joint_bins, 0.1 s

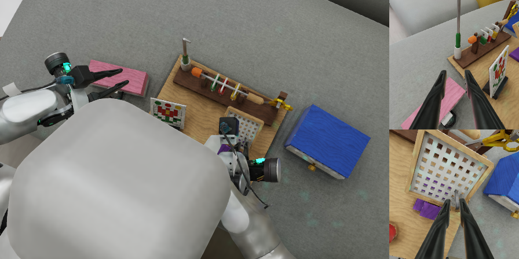R joints -28 -25 52 -20 4 -26 77, 260 -74 100, 60 3 -80, 44 -85 30, 11. L joints 5 60 -22 -21 -45 0 -2, 251 185 141, 79 -51 -34, -54 -84 0, 23. Camera 114 -53 1007, 14 8 -99, 49 -87 0

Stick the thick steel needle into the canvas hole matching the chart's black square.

143 106 115 112 147 128 96 67 128 128 128 128 128 128 128 143
